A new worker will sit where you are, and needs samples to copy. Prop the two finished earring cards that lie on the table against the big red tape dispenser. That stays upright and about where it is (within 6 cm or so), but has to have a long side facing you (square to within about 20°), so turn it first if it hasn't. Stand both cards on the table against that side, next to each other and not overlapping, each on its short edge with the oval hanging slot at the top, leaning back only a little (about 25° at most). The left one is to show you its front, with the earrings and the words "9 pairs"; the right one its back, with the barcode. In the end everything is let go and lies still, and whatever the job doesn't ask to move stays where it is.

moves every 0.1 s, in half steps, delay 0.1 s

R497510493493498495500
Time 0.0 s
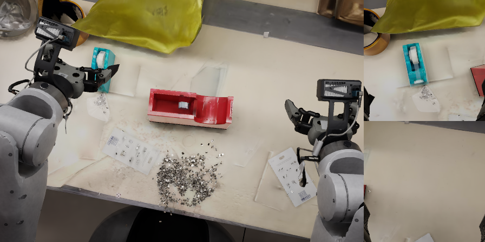C580 R571683297501560580600501497121e561675175 L451679320526560575595500467121e419671201

R495520485486494490500
R489534465472488483493
R486548450459484477493
R488548445457482480486
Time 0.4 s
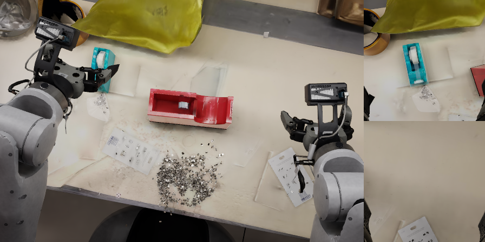C580 R569692290503575566599491506115e566674176 L451679320526560575595500467121e419671201

R492546445458484482486
R495538454465488486486e635452525
R496528468472492491488e694412537
R526524467472490483492
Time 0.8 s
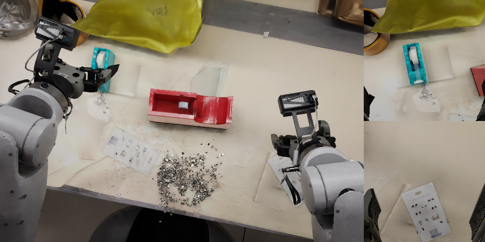C580 R564700280503590544598488517096e582667182 L451679320526560575595500467121e419671201

R523522471475490484500
R515522473473490489500e591408562
R515522473471492489500e572412568
R523518479471494489500
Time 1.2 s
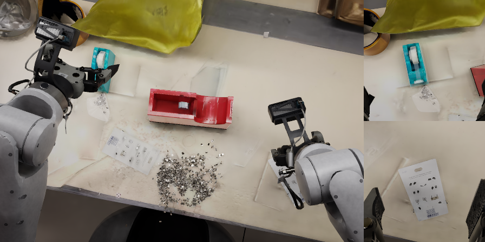C580 R566707272507597522595487527093e605648195 L451679320526560575595500467121e419671201

R515516483472492491500
R513516485472494493500
R513518485472494493500
R513520485468494494500
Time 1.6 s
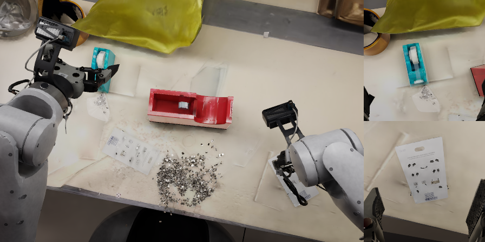C580 R567711267509600502594491534093e608638206 L451679320526560575595500467121e419671201

R508520486464492495500
R509518492466492494500
R509518494468494494500
R506514497477496496500
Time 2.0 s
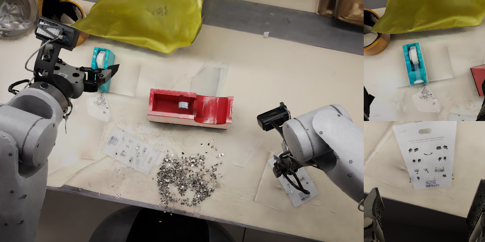C580 R568717262512596475592499540093e606629220 L451679320526560575595500467121e419671201

R505508503483496497500
R503504504491498498500e488484525
R501500506
hold
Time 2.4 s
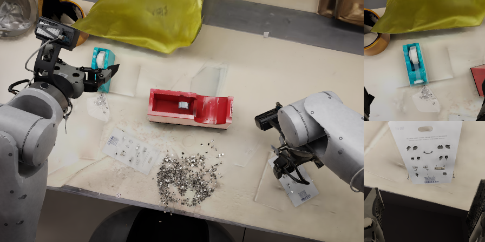C580 R569717263514594469591500541093e603627226 L451679320526560575595500467121e419671201

hold
hold
R502510498
R505522493
R509544482
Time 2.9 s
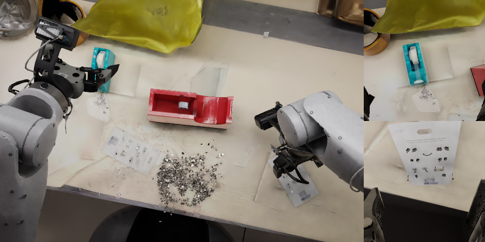C580 R569719263513594470591500541093e603627226 L451679320526560575595500467121e419671201

R514558475e498500502
R512552477e495494507
R512536490
R504520497
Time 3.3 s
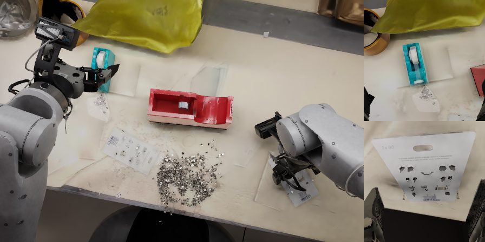C580 R571729259514594470591500541093e603627226 L451679320526560575595500467121e419671201

R499514496
R500508498500500500493e498490509
R500504498500500500493e498490509
R502498502500498500486
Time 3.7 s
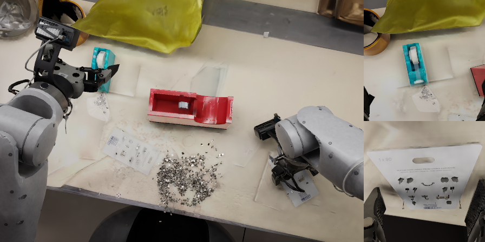C580 R571731259513594469591500541087e602627227 L451679320526560575595500467121e419671201

R500500502500498500486
R500500500500500500486
R502502500500500500486
R502502500500500500486
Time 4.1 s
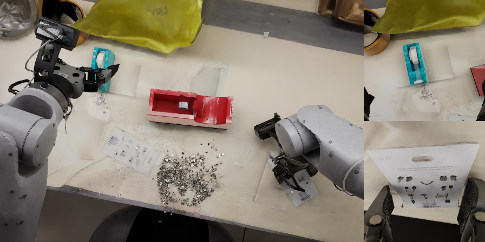C580 R570730259513594469591501541070e602627228 L451679320526560575595500467121e419671201

R502502500500500500486
R502502500500500500493
R502502500500500500493
R502498500500500500493
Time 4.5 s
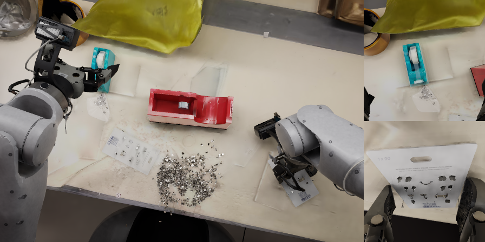C580 R570730259513594469591501541069e602627228 L451679320526560575595500467121e419671201

R502494500
R502474500
R502458500e513462502
R502460502e511458504
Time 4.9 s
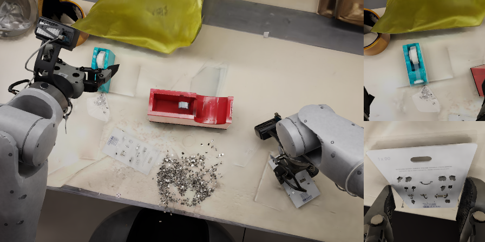C580 R570725258513594469591501541069e603624228 L451679320526560575595500467121e419671201

R507466505
R504480501
R502492500
hold
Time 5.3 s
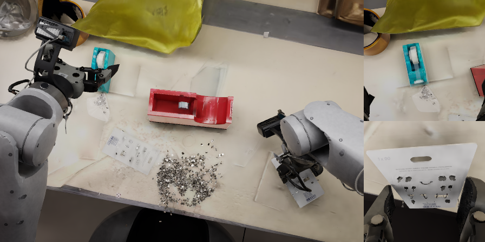C580 R571722259513594470591501541069e604620228 L451679320526560575595500467121e419671201

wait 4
R491498504507502503506
R481494510511504506500
R459486520523506514500
R440482528534510520500
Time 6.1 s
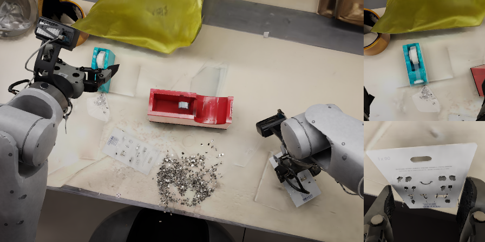C580 R566721261507597478592501538069e606620225 L451679320526560575595500467121e419671201

R417476532543514524500
R401476535548516526500e519514462
R391478535550516525500
R388480531551518523500
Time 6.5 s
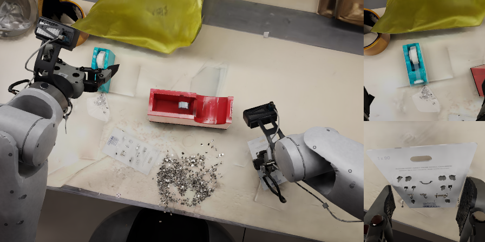C580 R547715271490598515596506527069e609622219 L451679320526560575595500467121e419671201

R397484524548518519500
R402488519542516517500
R417492514535514512500
R428494507528512509500e465594468
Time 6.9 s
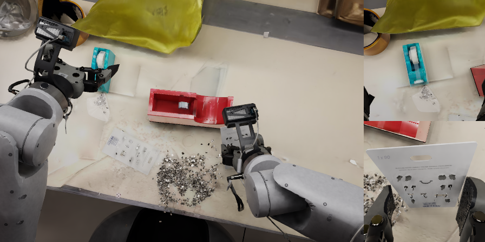C580 R530711278485586549598508516069e606635213 L451679320526560575595500467121e419671201

R444496505524510508500e451638414
R454506494516514509500e438632400
R459508489514516508500
R460504495518516507500
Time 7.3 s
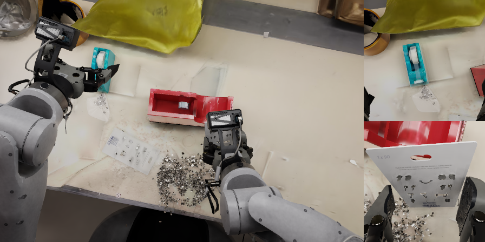C580 R522709281488575565599507510069e595656200 L451679320526560575595500467121e419671201

R457500500525520505500
R458498502529524503500e390578401
R456502494525524505500
R460502493523522506500
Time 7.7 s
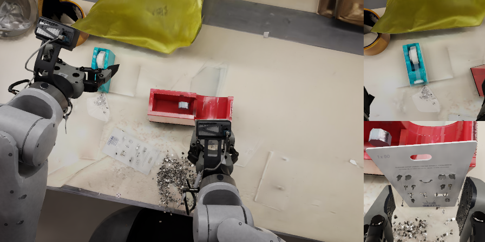C580 R514706283500555583600508494069e576670184 L451679320526560575595500467121e419671201

R473504495516516501500
R483506495510512500500e430514450
R491502498504508501500e457508467
R495508493
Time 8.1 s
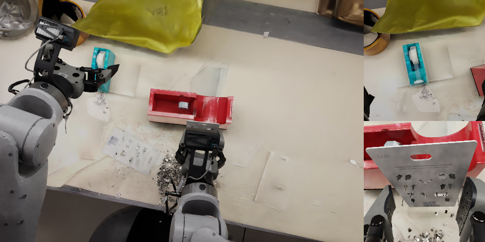C580 R511706282506549587599509488069e566674176 L451679320526560575595500467121e419671201

hold
hold
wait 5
R501506504
R501510508
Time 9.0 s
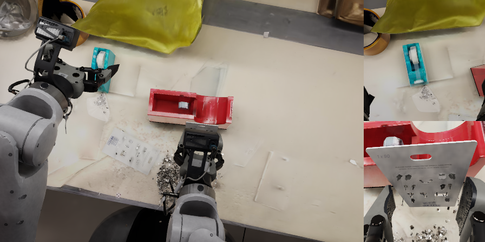C580 R512707283507550587599509487069e562674174 L451679320526560575595500467121e419671201

R501520514e467502478
R501526518e456504474
R504530509
R501522508
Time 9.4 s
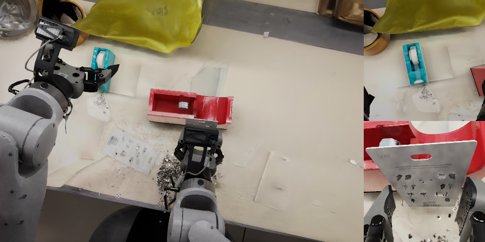C580 R512711286507550587599509487069e557675171 L451679320526560575595500467121e419671201

R501512504e467498478
R500508502e462498473
R501510496498502502515
R500506498498500500515
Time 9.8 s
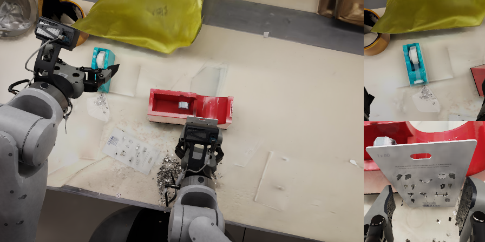C580 R512712286507549587599509488073e553675169 L451679320526560575595500467121e419671201

R500502498500500500510
hold
hold
hold
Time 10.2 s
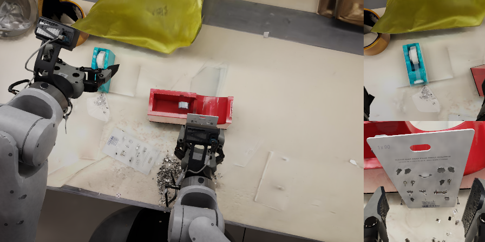C580 R512713286507549587599509488083e553675168 L451679320526560575595500467121e419671201

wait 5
R498492498 L502502498497506507500
R499482496 L501504496496512513500
R499458494 L505508493492526524500
R500442492502498500500e481494473 L508514486486538535500
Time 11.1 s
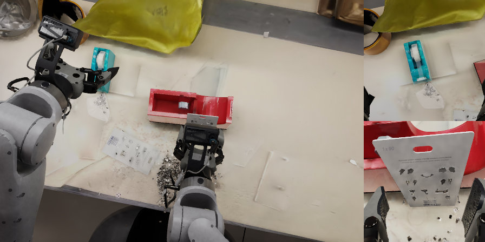C580 R512707285506549587599508488083e553674167 L452681318527568568588510454121e414670207

R499424496507486495500e494492469 L507512484486546543500
R503420495511482492500 L509514482484550546500
R511412504521468482500 L508518480484550546500e430464582
R509412506526454475500 L510518478484550544500e411442590
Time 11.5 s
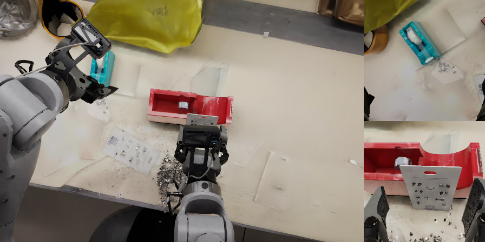C580 R511691285492540591600500509083e562672165 L454685313524584548559527424121e401662222

R516410509529448470500 L507524470484550544493
R518406509533446469500 L506524468485548541493
R518404507535446469493 L505530460485548537486e433402586
R517406503533446467493 L504532458486546535486
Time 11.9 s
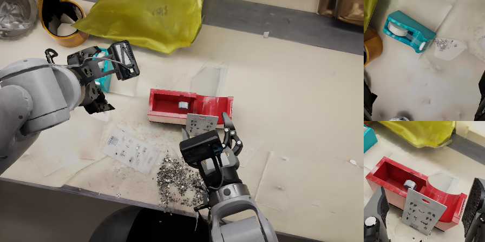C580 R511675286465526590589479541081e581666168 L456690306515593532525528407111e389650237

R516406501533446467486 L508540448484548534486
R516406499534446467486 L512548437481550530488e497444558
R513414495534446467486 L511562427481552526492
R511418492533448467486e562438539 L513572418479552520500
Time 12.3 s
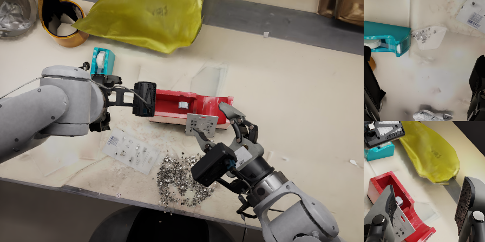C580 R511654283431518570553447566059e602653177 L459702291503599515479515403093e387640248

R510426490533448467489e547448542 L513578418478544512500
R506432489533448469495 L509578427477536508500e511496514
R504446489529452472500 L503560451483524505500e506486519
R502454489528458474500 L498538476491516504500
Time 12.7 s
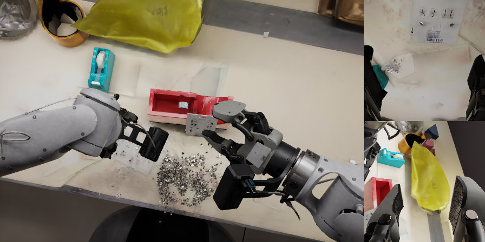C580 R510643279413520546518428567052e608645184 L461715278500600501458501409093e388640249

R501470494521472482500 L499518492498508500500
R500480498514482489500 L499506496
R500492500505490495500 Le497478517
R501494504e508486509 Le499478518
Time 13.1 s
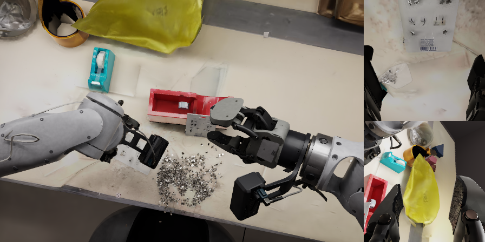C580 R510639278409524534501421561052e610642191 L461717277500600500455500411093e389639251

Re507488503
hold
hold
hold
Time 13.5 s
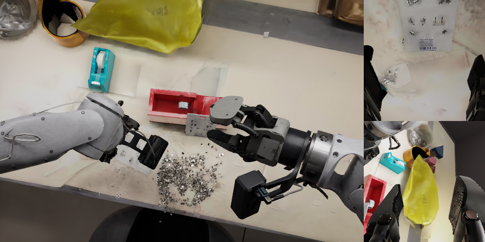C580 R510639278409524534502421561052e611641191 L461717277500600500455500411093e389637252

L502512498
L503524495
L505548493498498500500
L506562491e518506511
L502556489e515500513
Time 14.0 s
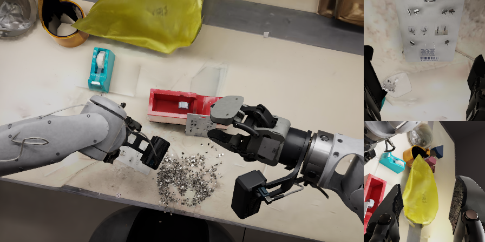C580 R510639278409524534501421561052e611641191 L462725276501600499456500410093e390639252

L498540498
L500524500
L500514498
L500508498500498500493
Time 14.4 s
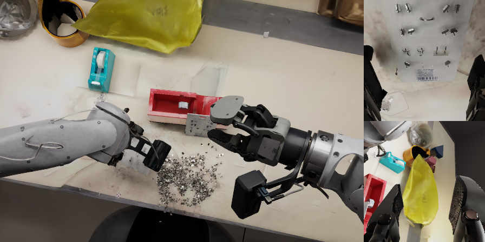C580 R510639278409524534501421561052e611641191 L462731276500600499456500410093e392639253

L500504498500498500493e503494506
L500502498500500500486e503494507
L498500502500502502486
L498500502500500502486
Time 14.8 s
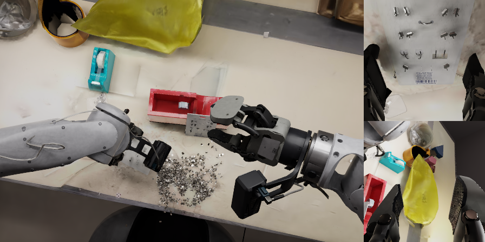C580 R510639278409524534501421561052e611641191 L462731276500600499456499410074e392639254

L500500502500500500486
L500500502500500500486
L500500502500500500486
L498502500500500500486
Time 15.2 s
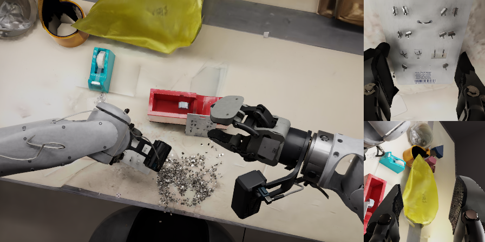C580 R510639278409524534501421561052e611641191 L462731276500600499456499410064e392639254

L498502500500500500493
L500500502500500500493
L500496502500500502493
L498492500
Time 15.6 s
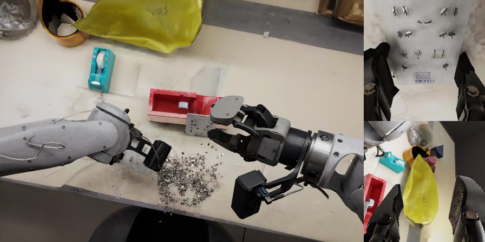C580 R510639278409524534501421561052e611641191 L462731276500600499456499410064e392638254

L500474502
L500458502502500500486
L501458506502500498486
L501466504502500500486e493472516
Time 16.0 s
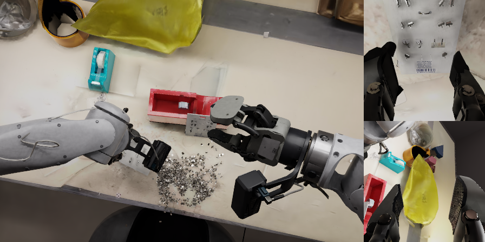C580 R510639278409524534501421561052e611641191 L462724275500600499456499410046e391635255

L499480506502500500486e499478514
L499494504500502500486
L498500500500500502486
L500500500500500502486
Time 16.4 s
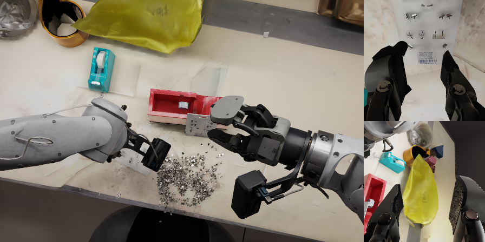C580 R510639278409524534501421561052e611641191 L462722276500600500456500410028e390633256

L502500500500502500486
L500500500500500500486
L500500502500500500489
L500500502500500500492
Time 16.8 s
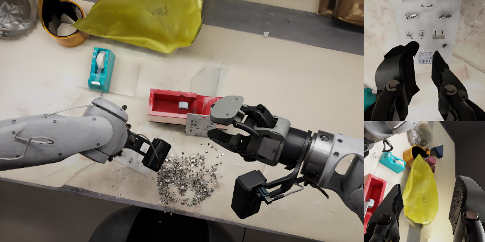C580 R510639278409524534501421561052e611641191 L462722276500600500456499410007e390633256

L500500500500500500494
L500500500
hold
hold
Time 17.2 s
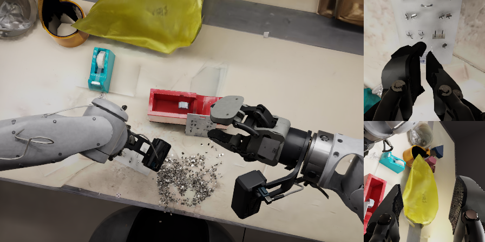C580 R510639278409524534501421561052e611641191 L462722276500600500456499410000e390633256

L500500500500500500540
L500500500500500500540
L500500500500500500540
L500502500500500500540
L500502500500500500540
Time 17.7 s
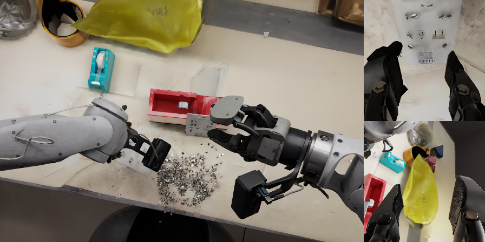C580 R510639278409524534501421561052e611641191 L462722276500600499456499410065e390633256

L500500500500500500535
L498500502500500500519
L498500502500500500507
hold
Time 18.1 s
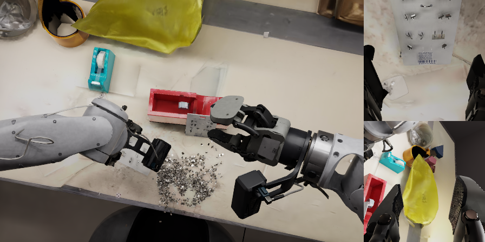C580 R510639278409524534501421561052e611641191 L462722276500600499456499410091e391633256

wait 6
L500512498
L499522496
L499536492
L498544488
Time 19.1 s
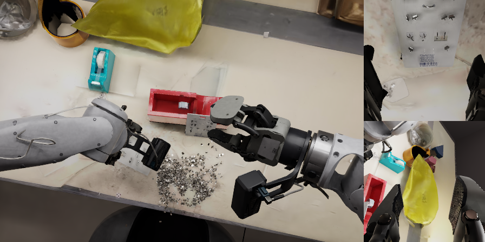C580 R510639278409524534501421561052e611641191 L462726276500600500456500410091e391634256

L498538490
L500526492
L501516496
L499512494
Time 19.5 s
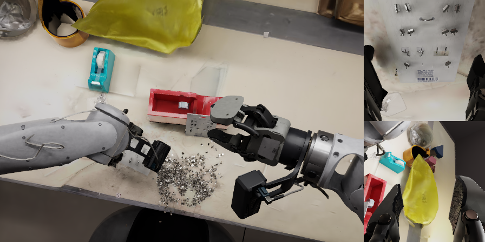C580 R510639278409524534501421561052e611641191 L461731276500600500456500410091e392637255

L499508496
L501504496
L501502496
L501502496
